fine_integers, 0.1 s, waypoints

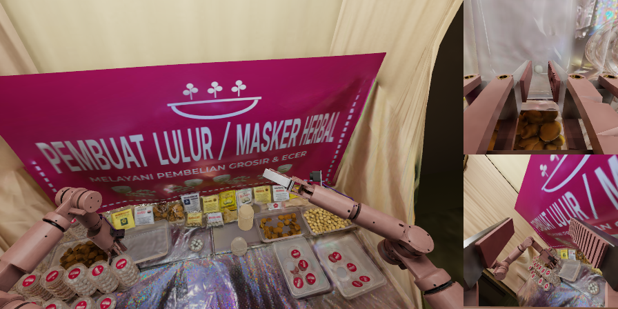R 450 -87 454, 46 88 13, 71 -28 -65, 68. L 458 406 35, 4 -14 -99, -95 -30 1, 21. Base. Camera 57 1 833, 77 0 -63, 1 -100 0
44951,-8691,45401,-15110,-2914,-10870,6841,45815,40626,3476,24607,-17990,1689,2104,0,0,0

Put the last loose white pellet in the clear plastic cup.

44989,-8702,45414,-15096,-2891,-10870,6964,45847,40642,3266,24647,-18036,1705,2300,0,-2,4
